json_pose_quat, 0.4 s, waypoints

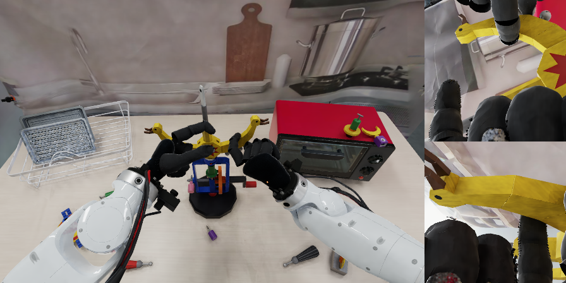R 500 -72 270, 88 38 -29, -3 -56 -83, 23, tips -4 -138 192, 2 -173 187, -4 -127 90, 6 -125 86, 10 -127 69. L 419 3 346, 0 -99 17, 98 -4 -20, 51, tips -41 127 192, -32 186 187, -11 134 94, -1 132 80, 10 126 67. Camera 95 -10 697, 69 2 -72, 0 -100 -3
{"right": {"position": [0.500, -0.072, 0.270], "rotation": [0.396, -0.763, 0.249, -0.447], "gripper": 0.023, "thumb": [-0.004, -0.138, 0.192], "index": [0.002, -0.173, 0.187], "middle": [-0.004, -0.127, 0.090], "ring": [0.006, -0.125, 0.086], "little": [0.010, -0.127, 0.069]}, "left": {"position": [0.419, 0.003, 0.346], "rotation": [0.481, 0.406, 0.501, -0.594], "gripper": 0.051, "thumb": [-0.041, 0.127, 0.192], "index": [-0.032, 0.186, 0.187], "middle": [-0.011, 0.134, 0.094], "ring": [-0.001, 0.132, 0.080], "little": [0.010, 0.126, 0.067]}}

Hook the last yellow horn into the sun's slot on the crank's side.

{"right": {"position": [0.499, -0.072, 0.271], "rotation": [0.398, -0.762, 0.248, -0.447], "thumb": [-0.006, -0.137, 0.192], "index": [0.001, -0.174, 0.188]}, "left": {"gripper": 0.053, "index": [-0.032, 0.185, 0.187], "ring": [-0.001, 0.132, 0.079]}}
